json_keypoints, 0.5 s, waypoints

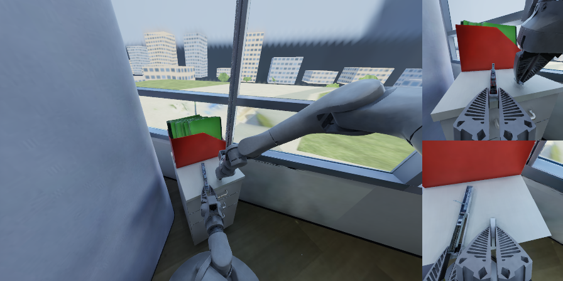R 572 -37 27, 44 12 -89, 25 -97 0, 10. L 497 45 14, 96 18 -20, 18 -98 0, 26. Base. Camera 50 25 637, 84 0 -54, 0 -100 1
{"right": {"points": [519.6, -51.0, 133.6, 568.4, -22.0, 26.8, 576.1, -51.4, 26.6]}, "left": {"points": [381.6, 23.6, 38.1, 501.3, 22.1, 13.7, 493.0, 67.4, 13.6]}, "base": [0.0, 0.0, 0.000]}

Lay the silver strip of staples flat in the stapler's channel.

{"right": {"points": [514.7, -25.6, 169.9, 561.9, 0.1, 61.8, 568.3, -25.7, 61.7]}, "left": {"points": [381.6, 23.7, 38.3, 500.4, 27.3, 13.8, 494.0, 62.2, 13.8]}}
